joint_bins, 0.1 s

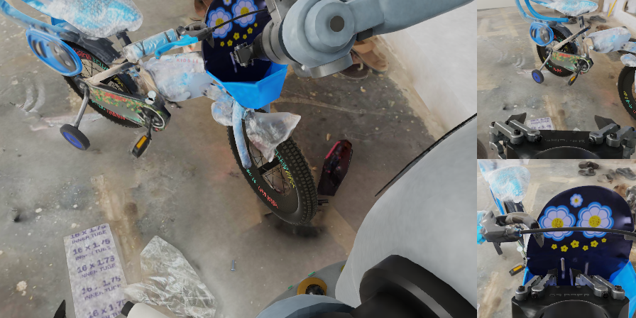R joints 23 55 -64 116 122 -1 82, 546 -59 625, 71 -1 -70, -2 -100 0, 19. L joints 105 -63 -86 -114 -22 25 58, 302 457 568, 76 -29 -58, -37 -93 -3, 104. Camera 31 255 1166, 47 -28 -84, -52 -86 0

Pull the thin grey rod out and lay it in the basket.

133 129 122 126 130 131 125 45 128 128 128 128 128 128 128 255
